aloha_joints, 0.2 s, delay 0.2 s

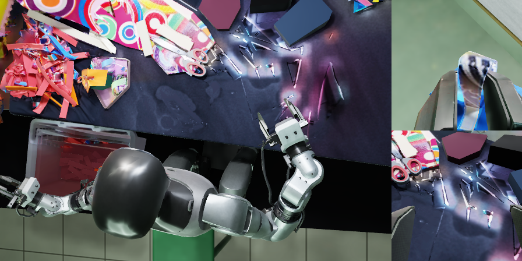R joints 3 -30 -44 -42 27 49 62, 236 -203 190, 75 57 -34, 60 -80 -1, 65. L joints 8 29 116 45 7 -68 -30, -76 513 260, 43 73 53, 74 6 -67, 15. Camera 181 -173 934, -4 21 -98, 16 -96 -21
[0.143, 0.508, 2.027, 0.787, 0.123, -1.180, -0.526, 0.19, 0.054, -0.516, -0.769, -0.742, 0.473, 0.860, 1.087, 0.79]

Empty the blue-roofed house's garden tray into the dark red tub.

[0.083, 0.527, 2.167, 0.578, 0.829, -1.207, -0.132, 0.00, 0.054, -0.516, -0.769, -0.742, 0.473, 0.860, 1.087, 0.80]
